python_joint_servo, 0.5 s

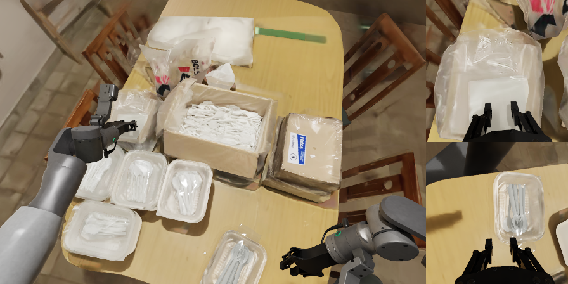R joints 72 110 -103 -131 -2 -37 52, 141 -246 159, -11 56 -82, 69 64 34, 26. L joints -73 9 85 -37 -86 37 10, 704 59 118, 61 -23 -76, -36 -93 0, 30. Camera 251 -87 803, 39 -14 -91, -33 -94 0
right.servo_j([1.258, 1.925, -1.793, -2.287, -0.029, -0.648, 0.904])
right.gripper.move(0.026)
left.servo_j([-1.275, 0.162, 1.475, -0.642, -1.501, 0.651, 0.170])
left.gripper.move(0.030)

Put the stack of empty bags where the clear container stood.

left.servo_j([-1.279, 0.151, 1.478, -0.622, -1.498, 0.647, 0.163])
